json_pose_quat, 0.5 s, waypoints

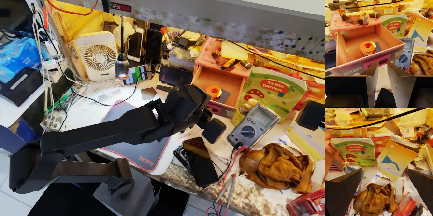R 348 -225 280, 77 1 -63, 2 -100 1, 86. L 280 75 212, 84 -29 -47, -33 -94 -1, 15. Camera -95 4 720, 50 30 -81, 49 -87 -2
{"right": {"position": [0.348, -0.225, 0.280], "rotation": [0.000, -0.904, -0.012, -0.428], "gripper": 0.086}, "left": {"position": [0.280, 0.075, 0.212], "rotation": [0.084, 0.844, -0.144, 0.510], "gripper": 0.015}}

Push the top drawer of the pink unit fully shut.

{"right": {"position": [0.348, -0.225, 0.281], "rotation": [0.000, -0.903, -0.012, -0.429]}, "left": {"position": [0.314, 0.079, 0.198], "rotation": [0.071, 0.851, -0.124, 0.505], "gripper": 0.002}}
